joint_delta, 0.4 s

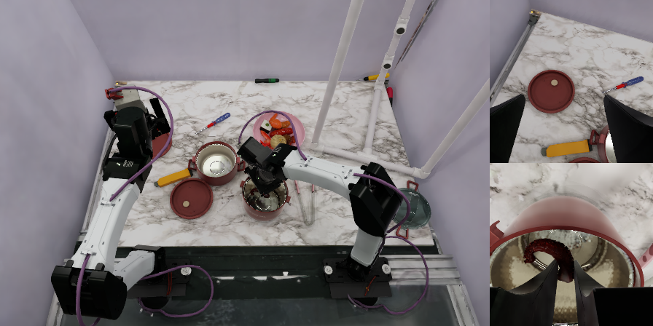R joints 50 104 77 -48 7 19, 235 -28 71, 25 13 -96, 52 -85 2, 19. L joints -7 62 57 -12 -20 -10, 362 318 286, 93 24 -27, 27 -96 9, 86. Camera -169 51 972, 49 -2 -87, -1 -100 1

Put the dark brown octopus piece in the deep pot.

R501526457576501500495
